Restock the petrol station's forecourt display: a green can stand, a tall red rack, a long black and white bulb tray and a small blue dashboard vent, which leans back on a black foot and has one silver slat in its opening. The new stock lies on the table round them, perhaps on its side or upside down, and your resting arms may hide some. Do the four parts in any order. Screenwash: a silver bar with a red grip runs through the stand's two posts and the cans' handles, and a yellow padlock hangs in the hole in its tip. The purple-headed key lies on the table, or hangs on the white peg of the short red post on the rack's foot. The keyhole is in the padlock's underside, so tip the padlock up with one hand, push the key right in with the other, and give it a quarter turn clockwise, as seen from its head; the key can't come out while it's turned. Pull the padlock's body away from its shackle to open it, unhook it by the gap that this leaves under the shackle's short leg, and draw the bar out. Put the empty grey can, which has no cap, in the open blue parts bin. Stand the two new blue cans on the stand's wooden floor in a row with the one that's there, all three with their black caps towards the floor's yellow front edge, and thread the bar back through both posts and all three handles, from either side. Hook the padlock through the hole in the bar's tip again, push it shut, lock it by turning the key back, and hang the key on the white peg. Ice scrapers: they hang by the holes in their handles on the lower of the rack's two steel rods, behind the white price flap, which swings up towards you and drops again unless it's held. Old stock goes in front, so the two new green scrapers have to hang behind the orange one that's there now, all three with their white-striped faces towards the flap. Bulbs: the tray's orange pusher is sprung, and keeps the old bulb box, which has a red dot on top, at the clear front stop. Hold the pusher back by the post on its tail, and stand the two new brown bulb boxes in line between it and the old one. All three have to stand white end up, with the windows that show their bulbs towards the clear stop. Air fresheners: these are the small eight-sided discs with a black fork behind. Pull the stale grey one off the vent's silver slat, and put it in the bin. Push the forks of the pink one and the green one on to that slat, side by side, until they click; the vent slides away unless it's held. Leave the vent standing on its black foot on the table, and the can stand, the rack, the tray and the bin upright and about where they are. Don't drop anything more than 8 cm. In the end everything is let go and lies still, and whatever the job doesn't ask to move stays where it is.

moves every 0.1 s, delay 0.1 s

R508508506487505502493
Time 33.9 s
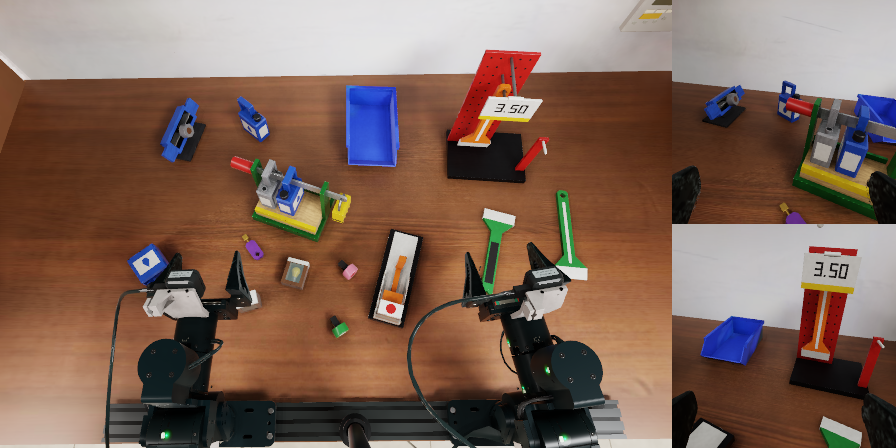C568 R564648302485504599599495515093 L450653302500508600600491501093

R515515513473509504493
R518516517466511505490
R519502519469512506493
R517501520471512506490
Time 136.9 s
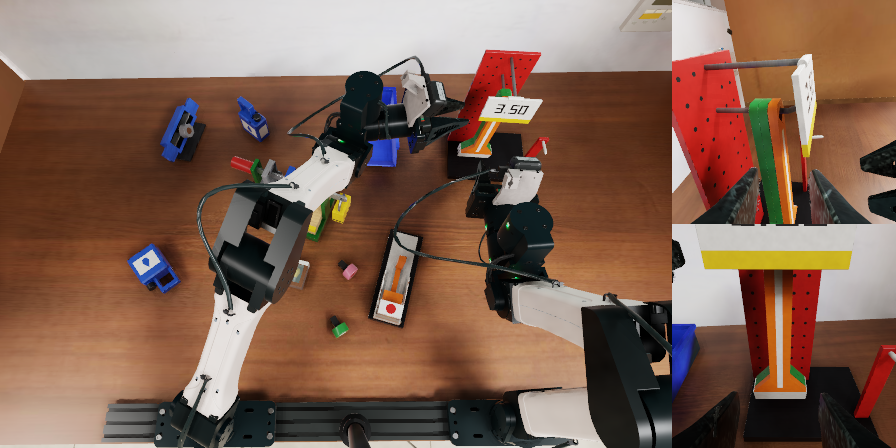C568 R572658346508517598600501492044 L556642362599499513513512402028

L496487492502502499500
L496488494
L496486495
L496486495
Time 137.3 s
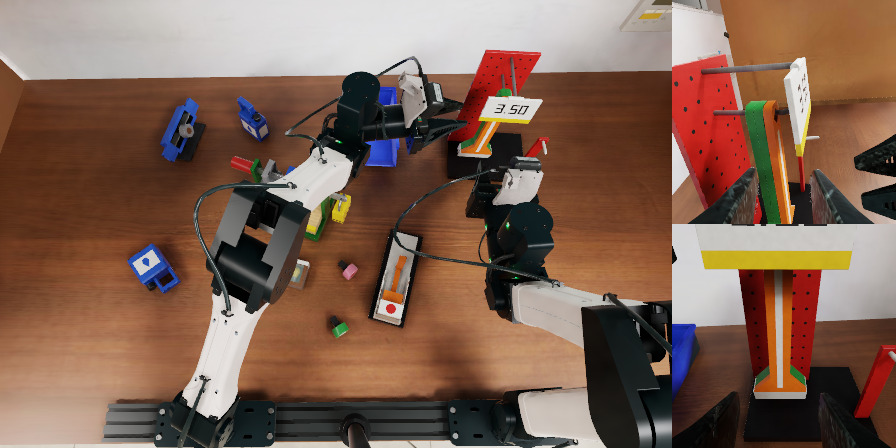C568 R572658346508517598600501492044 L556642361599498511511513401029

L497486497
L498491498
L498498500
L498503501
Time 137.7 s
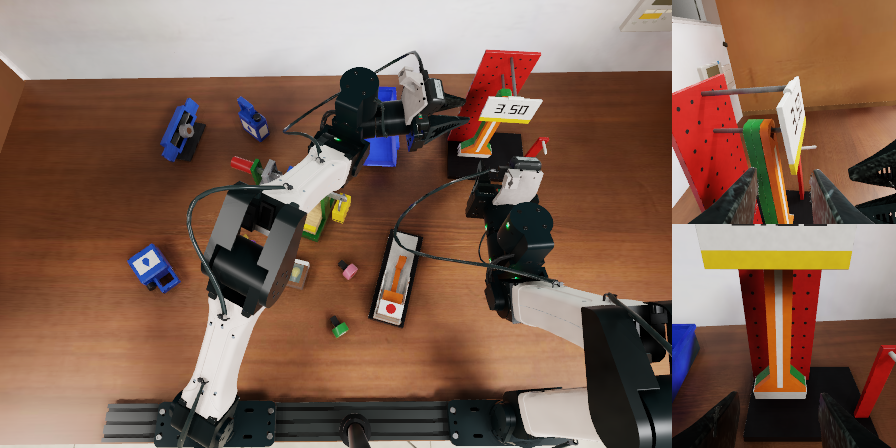C568 R572658346508517598600501492044 L555638359599497510510515402029

L499503502
L499502502
L500502501
hold
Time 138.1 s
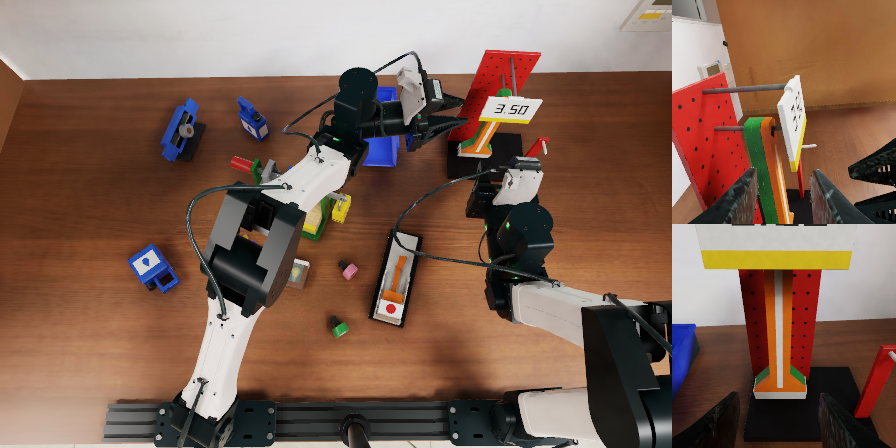C568 R572658346508517598600501492044 L555638359599497510511515402029

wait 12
R475499493493501502505 L475504494493490503505
R450498485487502504505 L450507488486479506505
R460486491494503505500 L430499484483471507507
R489473504505507505500 L424484486485468507505
R507477511507509504500 L424483484486467507507
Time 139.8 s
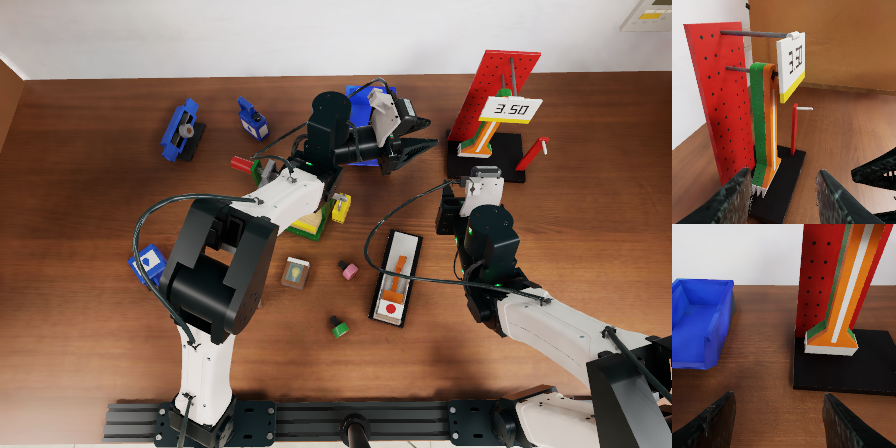C568 R557662339503533594600500497049 L539644353596509527527499404037

R507485509504507502500 L425492483485467508505
R505485509504505501500 L424500482484467508507
R503485509504503501500 L423501483485467508505
R476494496495503503500 L422500482485467508507
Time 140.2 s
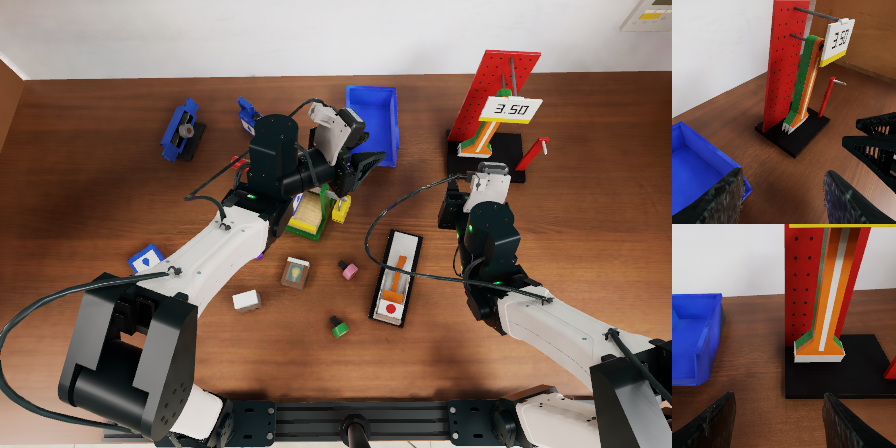C568 R559660340508530595600502492049 L514641344581526553557487419045

R451505481485503505500 L422499481485468509505
R434511471480504506509 L422499480485468509507
R435510472481509507509 L422500479486468509505
R437509473482512509508 L422493481488468509507
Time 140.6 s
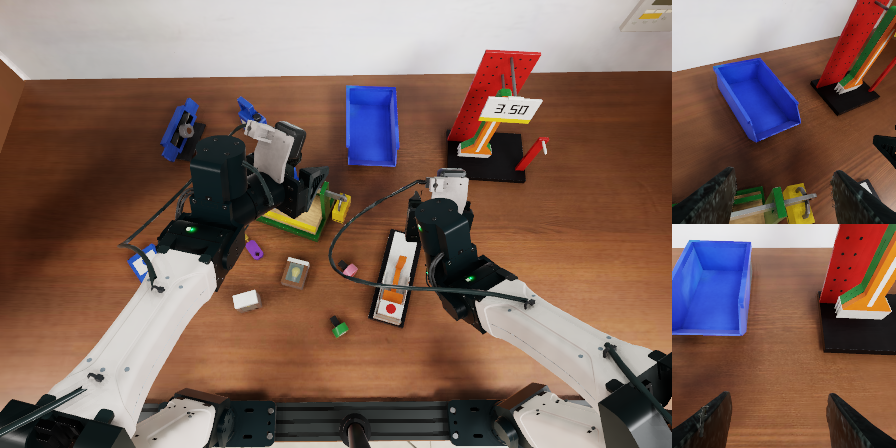C568 R542665332506553585600498495055 L489641336556546569582481446054

R436513474481513509500 L422487483489468509505
R434516471480512511506 L422486483489469509507
R429517470479512513505 L422481483491469510506
R427519468478511513507 L422485481490470511507
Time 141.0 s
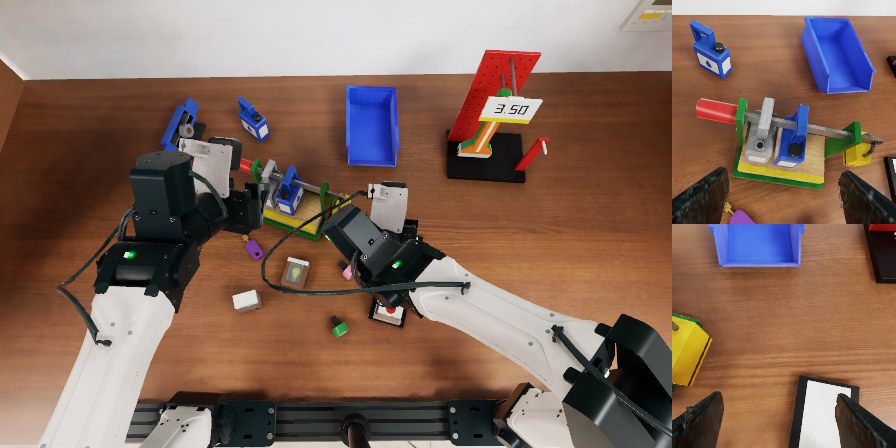C568 R520669320511574567599496489064 L464642326527564572596483479062

R425522466476511512505 L422489480488471511505
R425524464474510511506 L421493480486471512507
R424526463473509511505 L421496480484472512505
R433532466475508510500 L443499485489480509500
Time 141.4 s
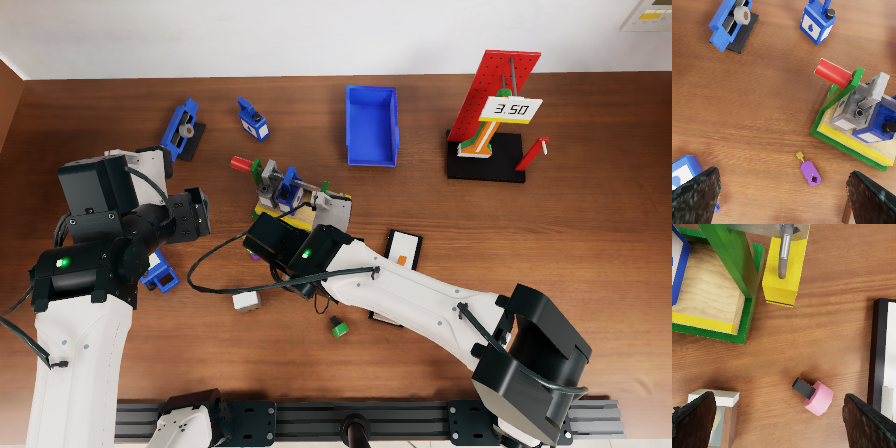C568 R496672310510588546598498482073 L439641318498578563599491513071

R441537468476507508500 L465499489495488506500
R470534478483505504500 L485496494498495504500
R491528487491504501500 L492495496499498503500
R503517493495502500500 L496495498
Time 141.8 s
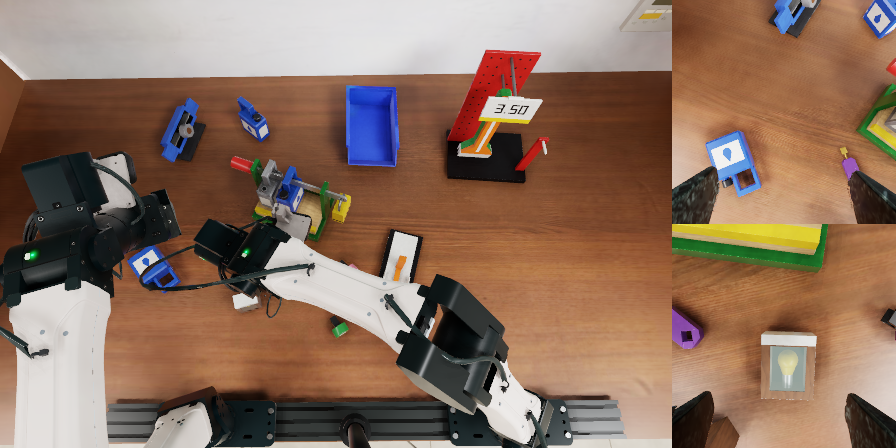C568 R479679303505596529597502476074 L428643314487582556596497528072

R505515495497501498500 L496494499
R506515494496500497500 L497494499
R506514494496500497500 L497494499
R506514494496500497500 L497494500
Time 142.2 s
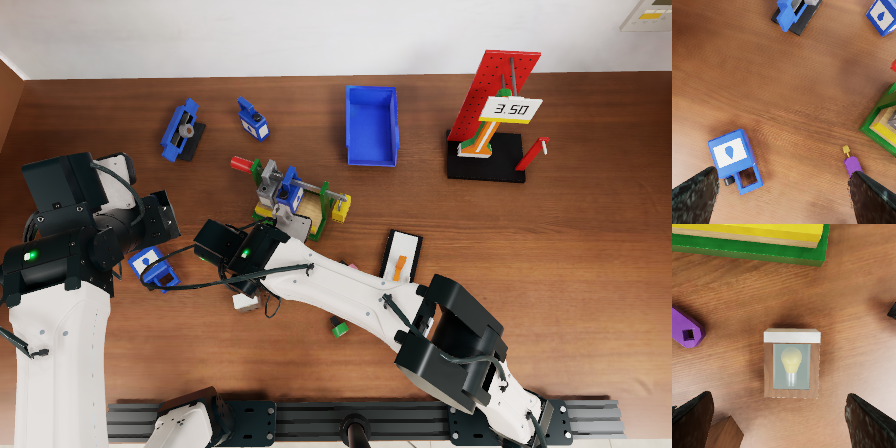C568 R479680303504596528597503475074 L428643314486582555596498528072

R506514494496500497500 L498494501
R506514495497500497500 L499496501
R505511496497500498500 L499498500
R503508498
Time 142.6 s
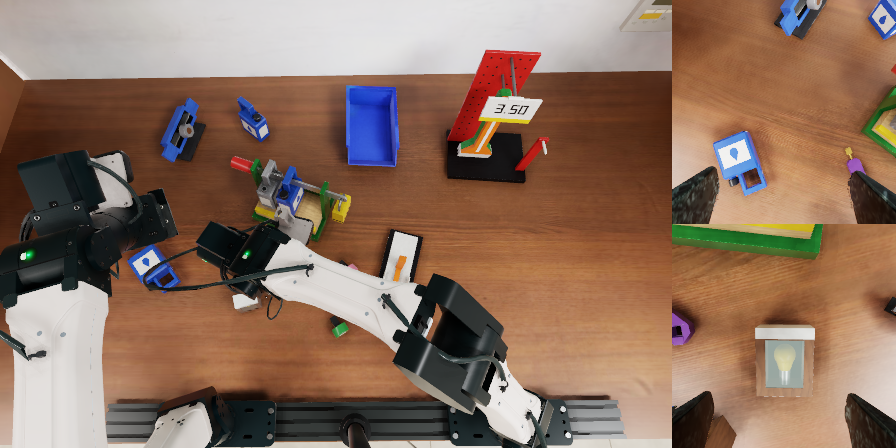C568 R480682301506596526597501475074 L427641314485582555596499528072

R501506500
R500504501
R500503501
hold
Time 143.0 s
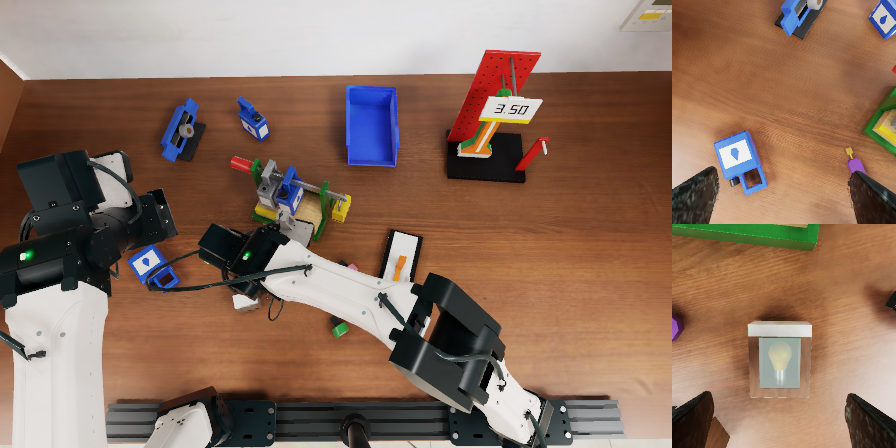C568 R480683301506597524597500475074 L427641314484582555596499528072

hold
hold
hold
R500510503501500500489
R500520505501500500489
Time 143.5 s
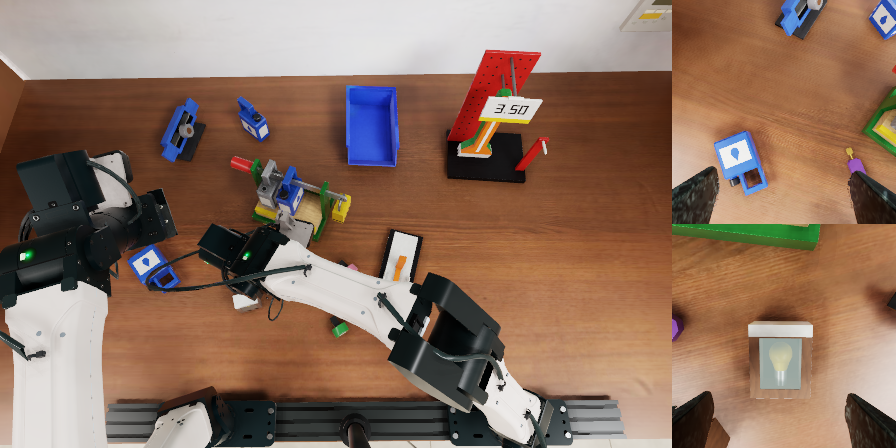C568 R480684301506597525597501475072 L427641314484582555596499528072

R503524505500500498494
R506523505
R505518506
R504515507
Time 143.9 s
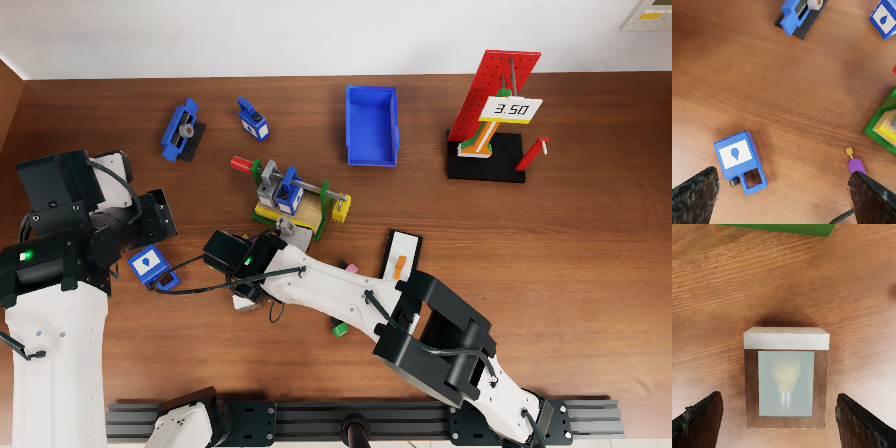C568 R479691301506597525597501475063 L427641314484582555596499528072

R504509506
R505505505
R504501505
R504499505
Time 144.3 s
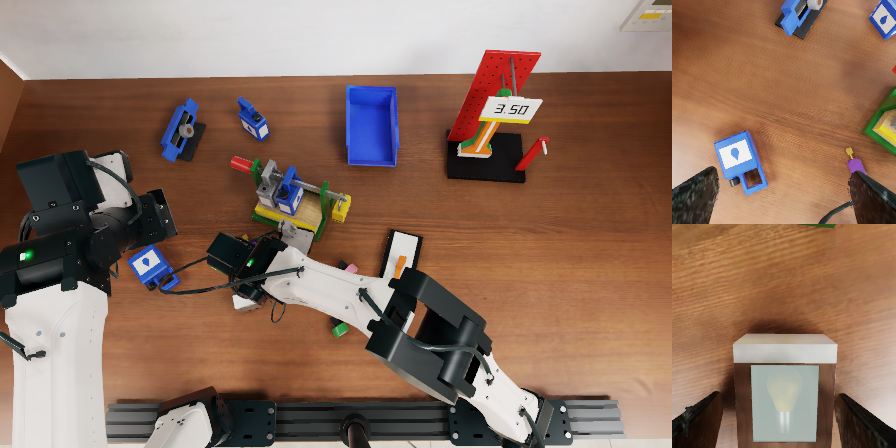C568 R480695302506597525597500474063 L427641314484582555596499528072

R503499505
R503499505
R503499505
R502499503
R501499502
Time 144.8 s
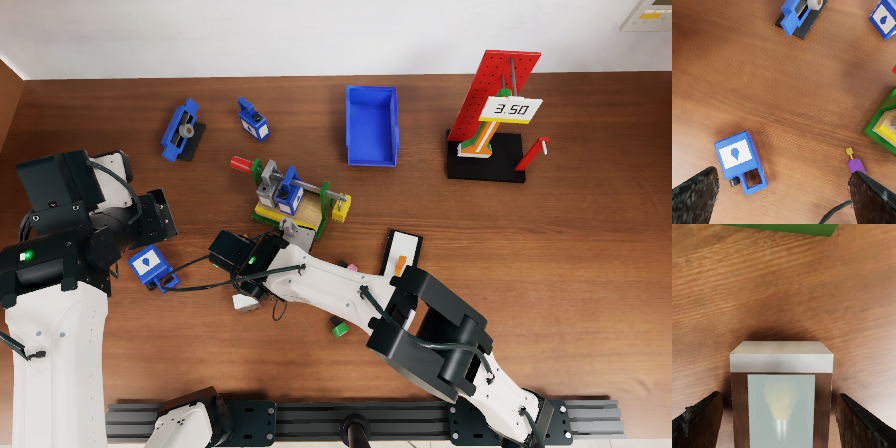C568 R480695302507597524597500474063 L427641314484582555596499528072

hold
hold
R500499501501500500465
R500499501501500500465
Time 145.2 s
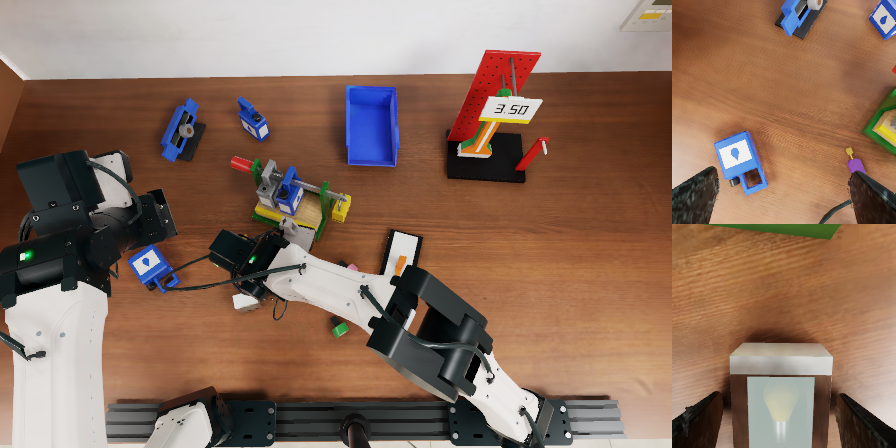C568 R480695303507597524597500475054 L427641314484582555596499528072

R500499501501500500484
R500499500501500500488
R500499500500500500488
R500499500500500500488
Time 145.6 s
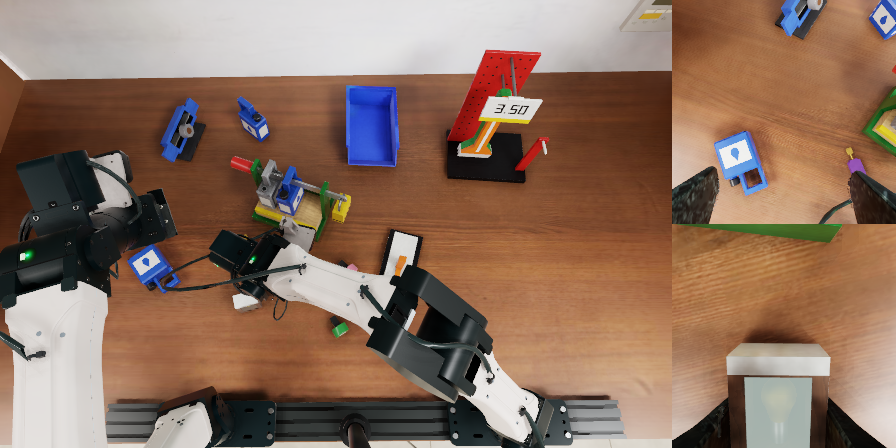C568 R480695303507597525597500475042 L427641314484582555596499528072

R499467502504497502490
R498436504508494504490
R504435501513482502490 L528507498491497486500
R505441499518471502490 L555513496481495473500
R516459497520463497490 L570518499476491464505
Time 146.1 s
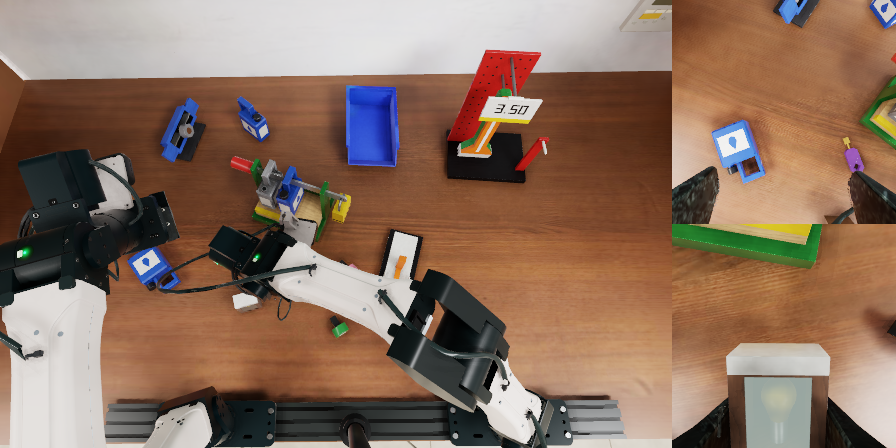C568 R483685304504595532599501483042 L431642312489587549596496529072

R523476493519460491490 L572521500474487461505
R527480497519459488490 L572520497473484460505
R528477502520460488490 L574518496472484459500
R526475501520459490490 L575521491468483459500
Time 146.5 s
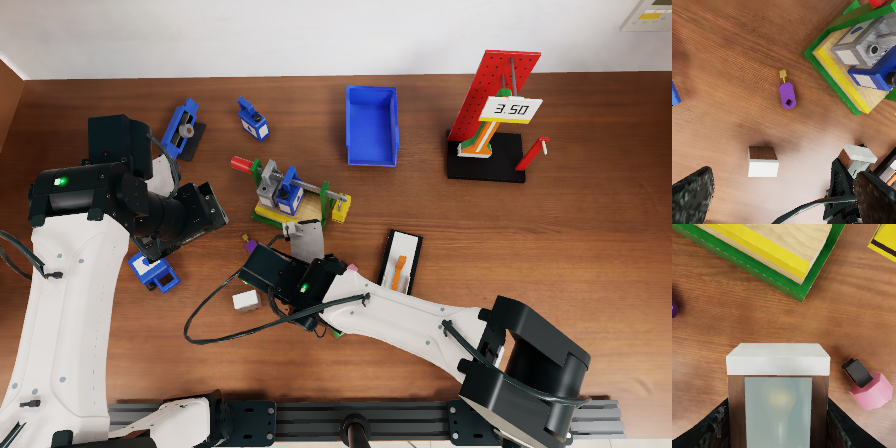C568 R490680303492587549598497520042 L451648310519596521587473542078

R524476499518458490490 L577524486465484458500
R525479498518458488490 L578521488466485458500
R522480497519457488490 L579519488466485457500
R520482495518456488490 L575520485468487461500
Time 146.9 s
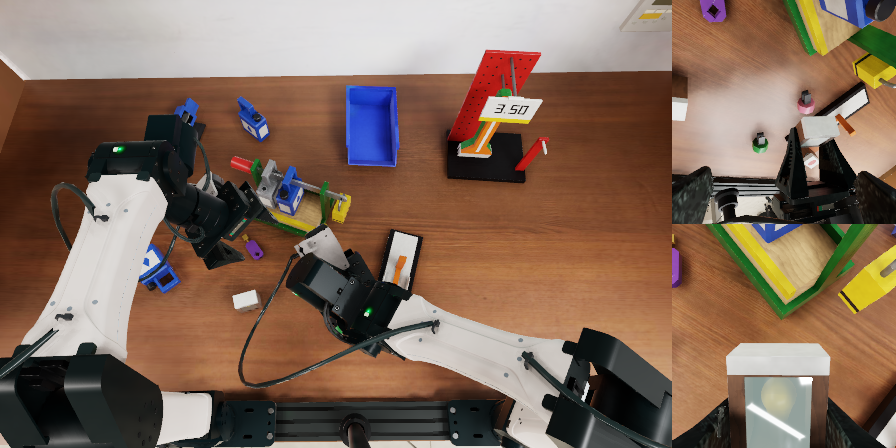C568 R500675304477576560583483554042 L473654308553585499566459563079

R519483493518455488490 L570521484470489466500
R512490493513462490490 L549515487478492477500
R504497491508469491490 L530510492484494487500
R496499491504479495490 L515506494489496493500
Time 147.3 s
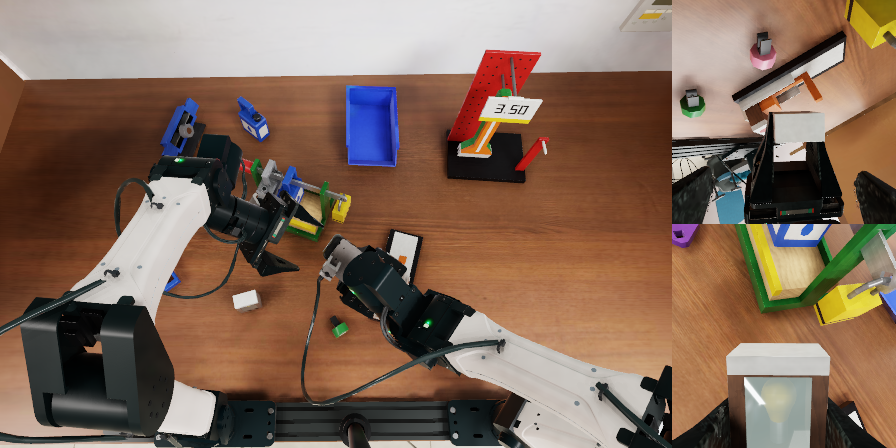C568 R509672305464570562557463574042 L491659307575565490548456576079

R492496492502486499490 L509508493491497496500
R491491495501491503490 L507509491492499497500
R492490496500494504490 L506510490493500498500
R493490497500496505490 L506510490493500498500
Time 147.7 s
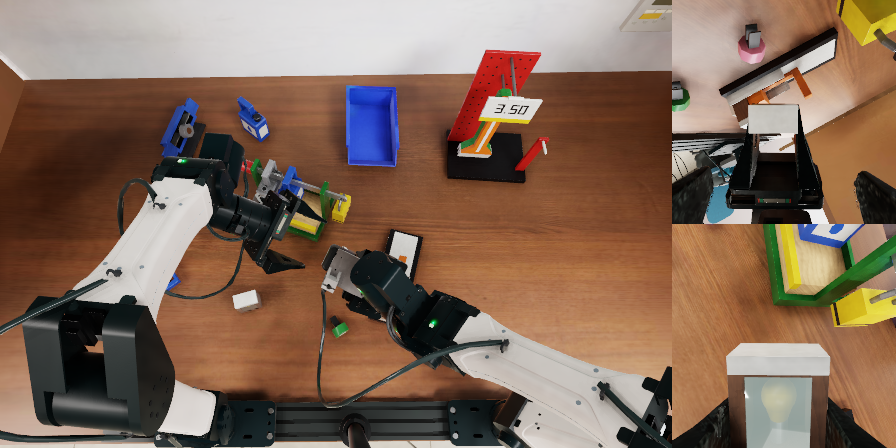C568 R509674304462571559545458579042 L492658308577563491544456578079

R493490497500496505490 L506510490493500498500
R494492498500497504490 L505508493494500498500
R496496498 L503506496496500498500
R498498499 L502503498
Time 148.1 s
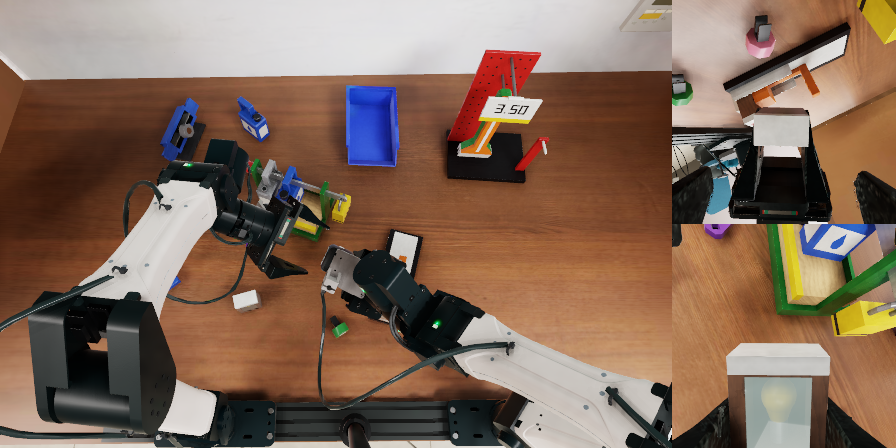C568 R508672303457570558543460581042 L493660306578561488544460580079

R499498500
hold
hold
hold
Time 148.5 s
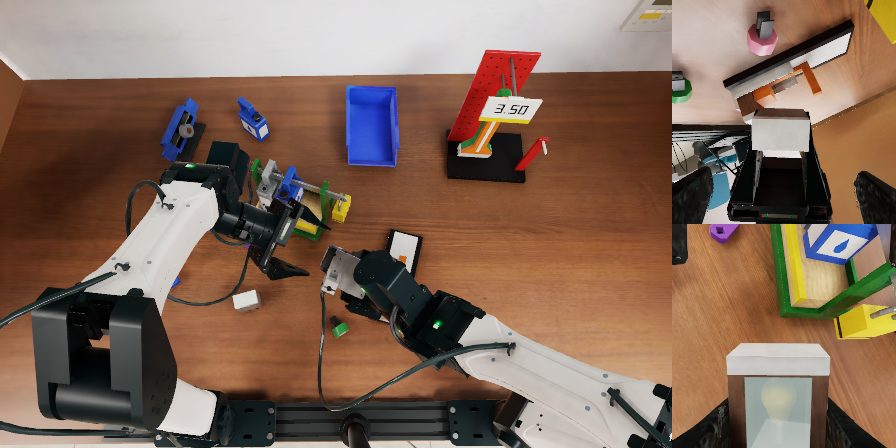C568 R507672303456570557543461581042 L494660305579560487543460581079

L504505499
L508509499
L511511497
L512511497
L512511497
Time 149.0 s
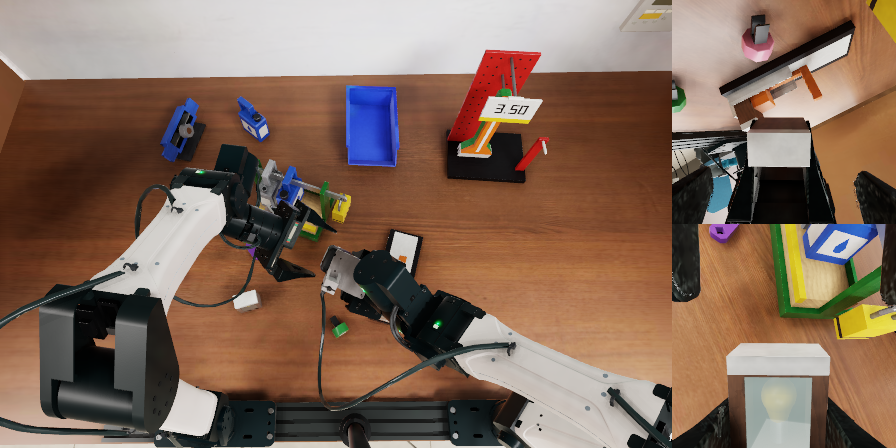C568 R507672303456570557543461581042 L497663305579560488544458579079

L512511497
L512512496498498500500
L511512496498498500500
L507508496497498500500
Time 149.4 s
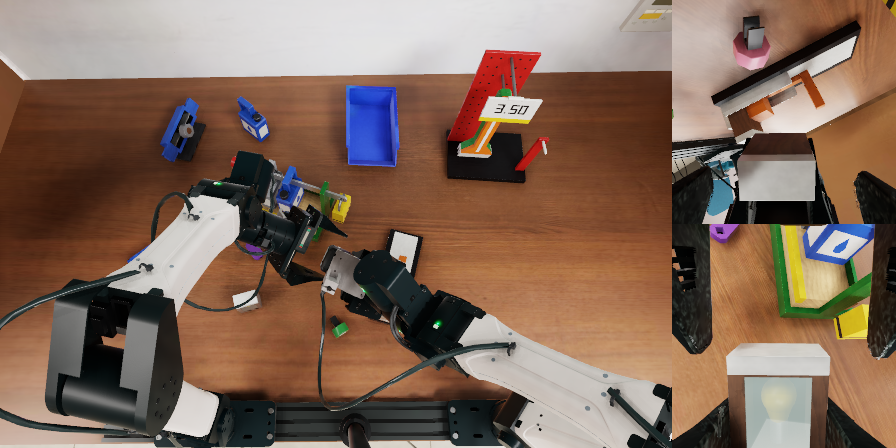C568 R507672303456570557543461581042 L501668305579560488544457579079

L502502498497498500500
hold
hold
hold
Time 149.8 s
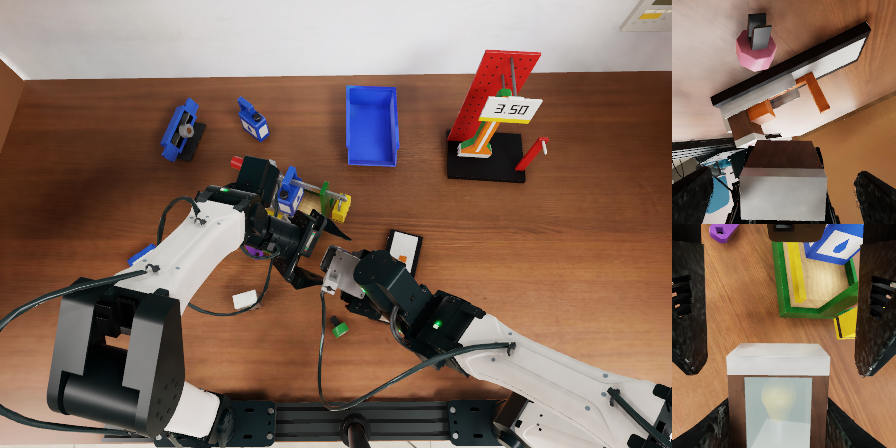C568 R507672303456569557543461581042 L502669304579560488543459581079

L500499501500500500460
L500499501500500500460
L500499501500500500470
L500499501500500500486
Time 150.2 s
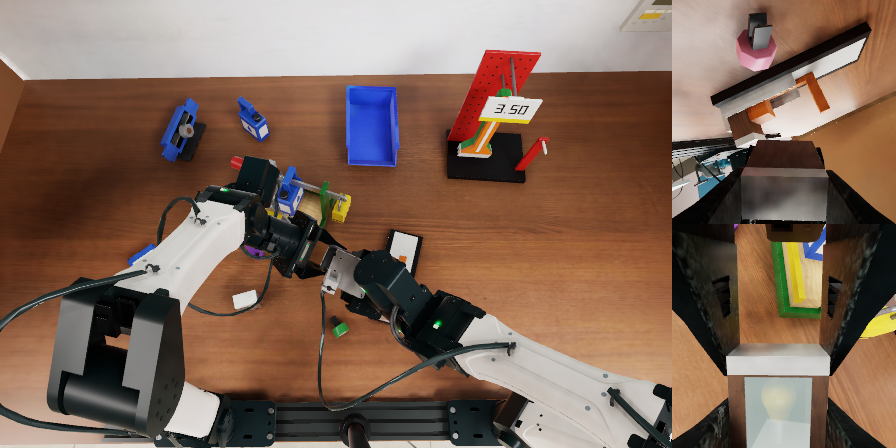C568 R507672303456569557543460581042 L502669304579560488543460581042

L500499501500500500487
L500499501500500500487
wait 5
R500500500500500500530
R500500500500500500530
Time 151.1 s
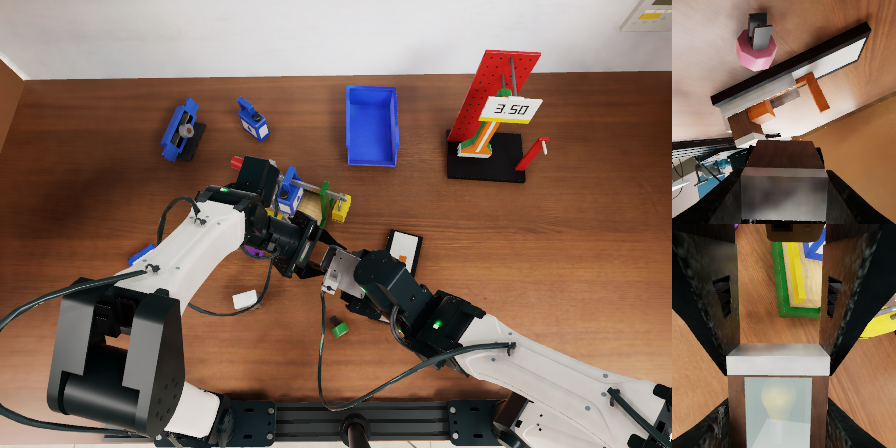C568 R507672303456569557543460581047 L502669304579560488543460581042

R500500500500500500519
L500498501
L500498501
L500498501
R507491489499501499500 L500498501
R514482477 L500498501
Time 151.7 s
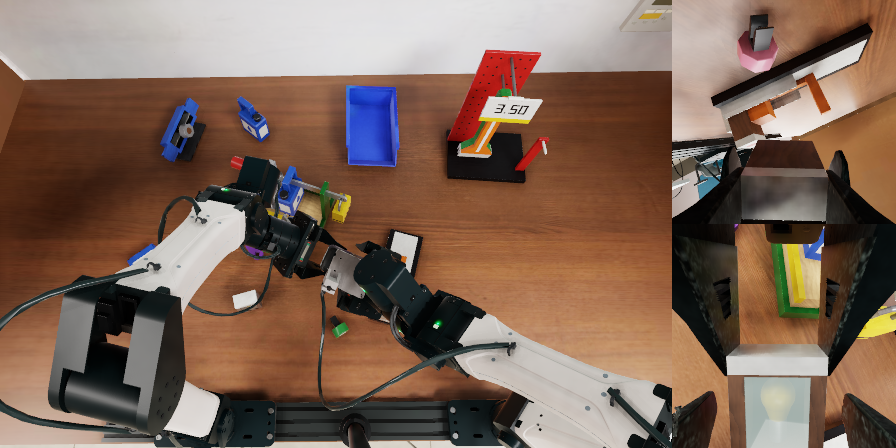C568 R508671302457570557543460581071 L502669304579560488543460581042

R518471482492509505495
R517467491485517512495
R514484503475526514486
R511496509470530516489
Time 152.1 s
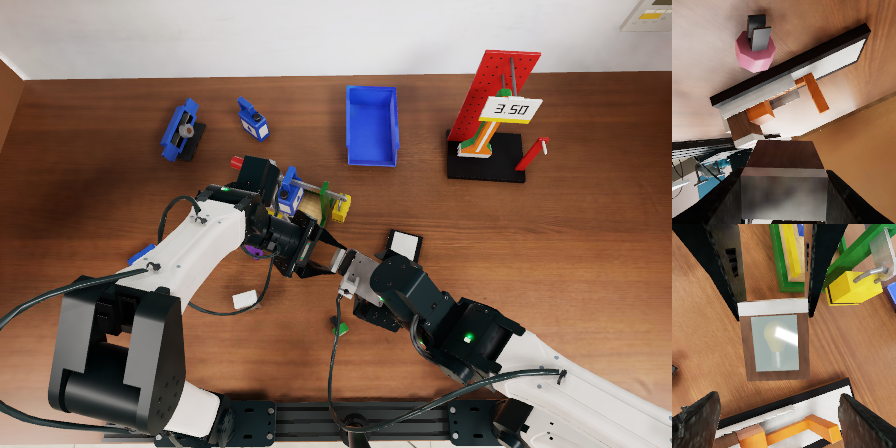C568 R515664297461575554552469580063 L502669304579560488543460581042

R510507508467532517495
R509512505465533517500
R508509504466534518500
R507505505467535519500
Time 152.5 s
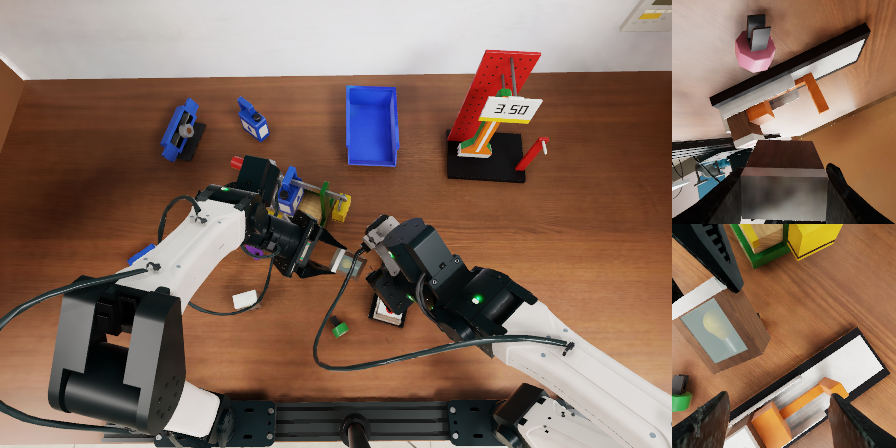C568 R522665300467585541579501561056 L502669304579560488543460581042

R507506503467535519500
R507506503467535518500
R507506502467535517500
R507505502467536517500
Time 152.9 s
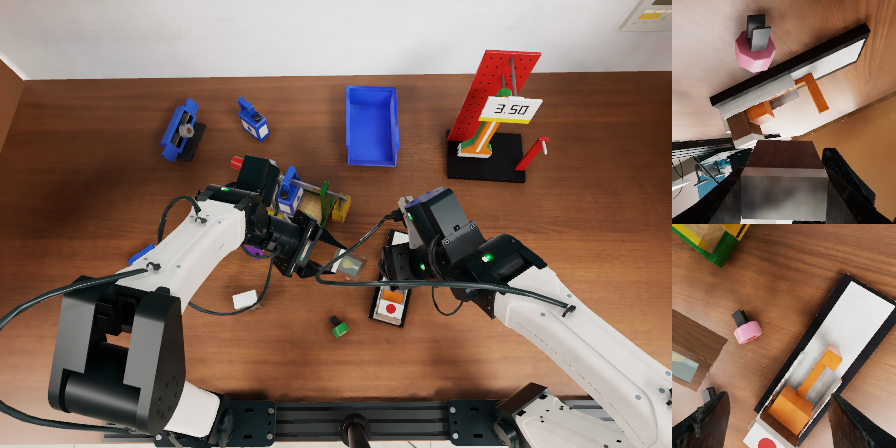C568 R527667302466591525593528523056 L502669304579560488543460581042

R506505503467536517500 L504478501511508509490
R506505503467537516500 L508457501522516517490
R506504503467537516500 L512450504532522522490
R506504503467537516500 L510458504534524525490
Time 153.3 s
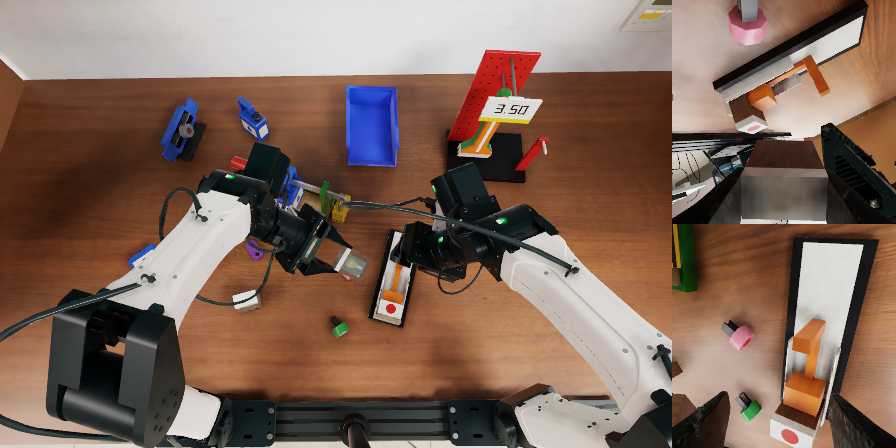C568 R532669304460591511588541475056 L505660303573567485554457573042

R506503504467537516500 L506483503528523529490
R506503504467536515500 L504500505526522531490
R506503504467536515500 L503508507526522532490
R506503505466536515500 L502512508526521532490
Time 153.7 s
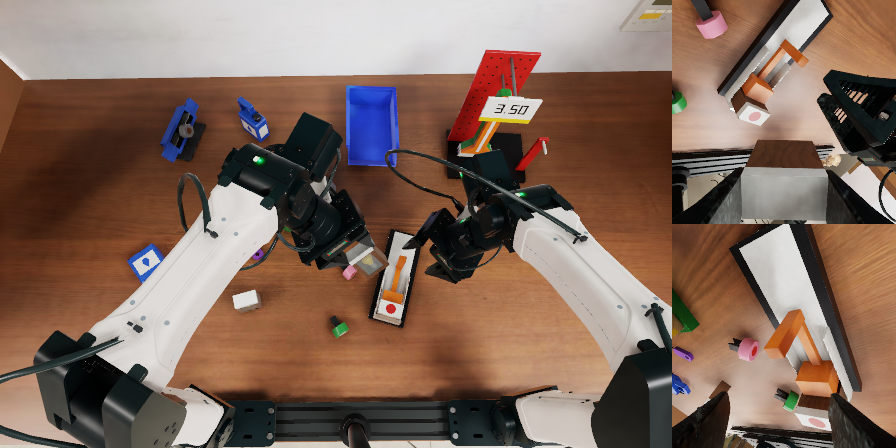C568 R537671306450587501564537432056 L511648301552585491580456541042

R506503505466536516500 L503515511528521532490
R506503506466536516500 L505516514530521531490
R499511503467534515500 L502529511529521533490
R491520500469531514500 L499539510528521534490
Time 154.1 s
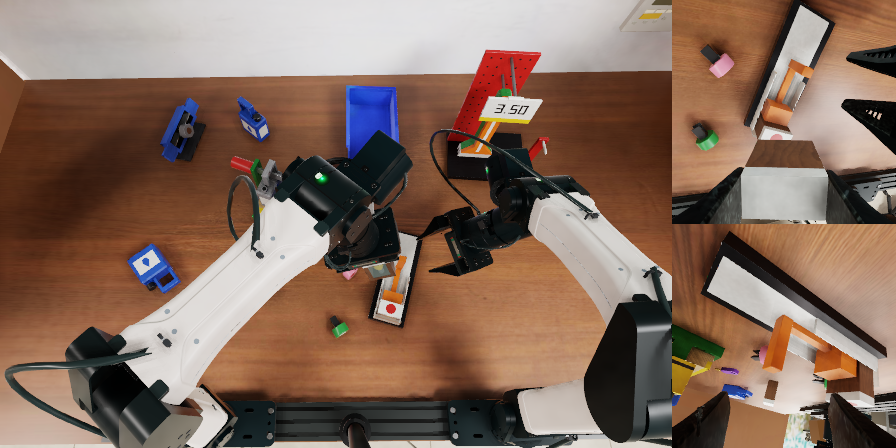C568 R541673308439579496529517406056 L517649299528596505596472509042

R485518497479520511500 L495535509521515528490
R484514490486511508500 L490531506514509522490
R487508490491505505500 L489521508510504515490
R491506489492502503500 L489516508507501511490
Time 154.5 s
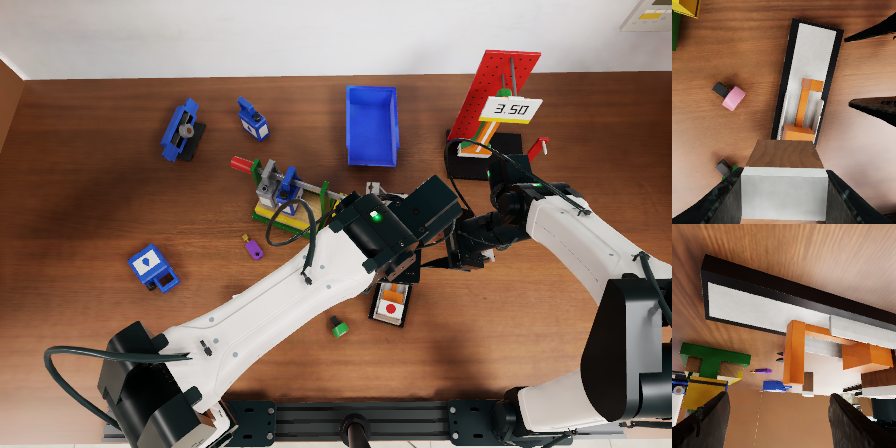C568 R539676310431573499507506400056 L520656299512597521599491488042

R492505488493500502500 L490514506504501509490
R493505489494499502500 L491514505503500508490
R493505489494499502500 L492514504502500507490
R493505489495499502500 L492514504502500507490
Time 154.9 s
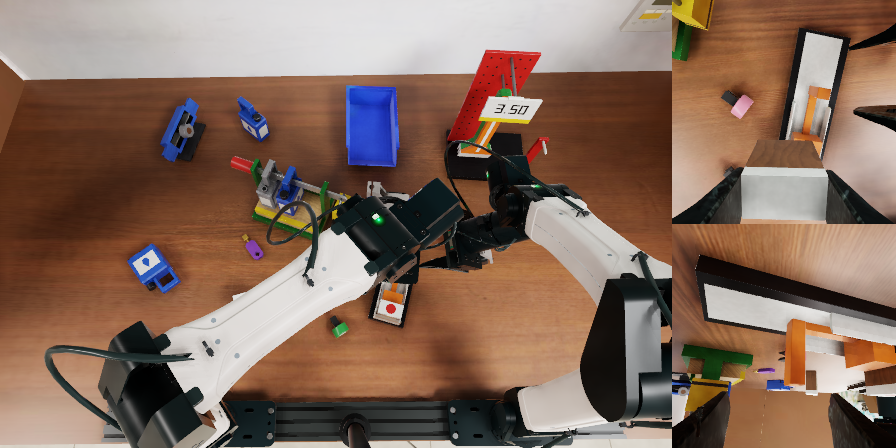C568 R539676310431572499506504400056 L519656300509597524599494488042

R494505490495499502500 L493513503501500506490
R497505493496500501500 L496509502501500504490
R498503497 L498504501
R499503498
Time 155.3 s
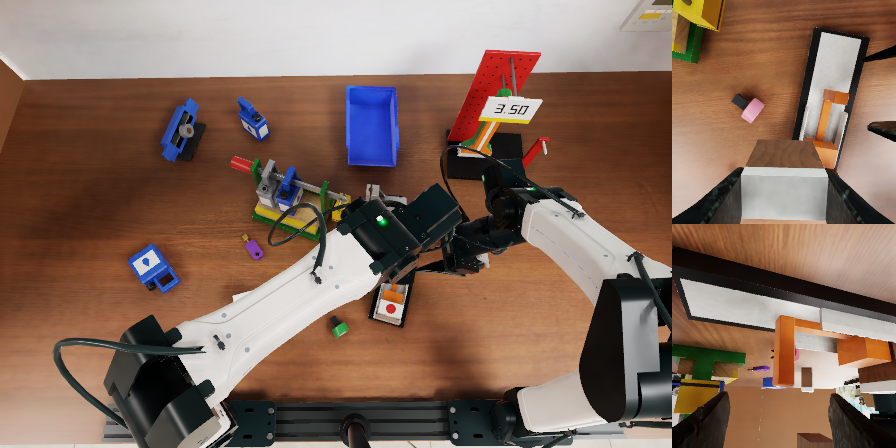C568 R537677308430571497506502400056 L517659301504597525599500488042

R500503499
R500502499
hold
hold
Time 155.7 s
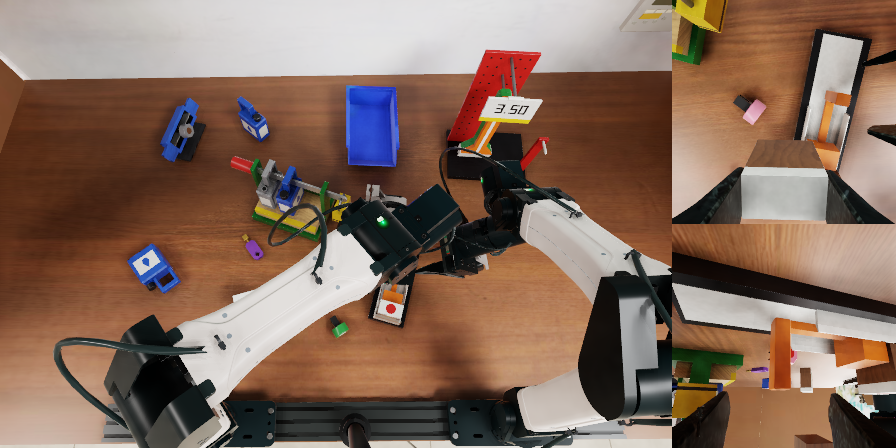C568 R537677308430571496506500400056 L517659301503597526599500488042

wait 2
R494506500
R488511500500499500500
R484515500500499500495
R484517499499499500495
R485515499
